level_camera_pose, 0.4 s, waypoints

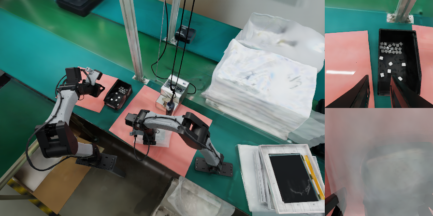R -37 948 309, 17 99 4, 6 -5 100, 87. L -329 810 541, 33 74 58, 90 -5 -44, 29. Camera 974, 2 89 46, 100 -2 0
R491737327517599504506495600087 L418703385533574558590495456029

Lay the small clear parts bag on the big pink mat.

R492740327518598501507498600098 L418703385533574558590495456030
